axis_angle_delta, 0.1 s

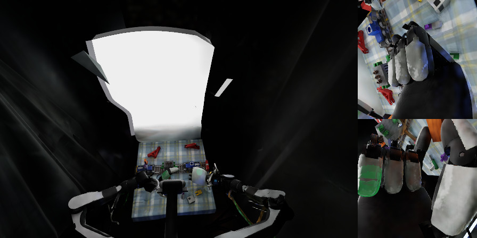R 398 -154 73, -8 15 -99, -32 -94 -12, 18, tips 53 100 64, 60 57 69, 27 85 -6, 44 78 -15, 57 75 -29. L 375 -24 155, 79 -60 -13, -24 -11 -96, 90, tips 32 -132 74, 37 -16 84, 19 -77 4, 34 -75 -9, 48 -74 -22. Camera -47 -45 1183, 64 0 -77, -3 -100 -3

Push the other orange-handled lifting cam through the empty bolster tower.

right position: 0.3 0.2 0.8; rotation: 0.66 0.50 -0.56 9.8; gripper: 0.0; thumb: 0.0 0.0 0.0
left position: 0.0 0.0 0.0; gripper: 9.5; thumb: 0.0 0.1 0.0; index: 0.0 -0.1 0.0
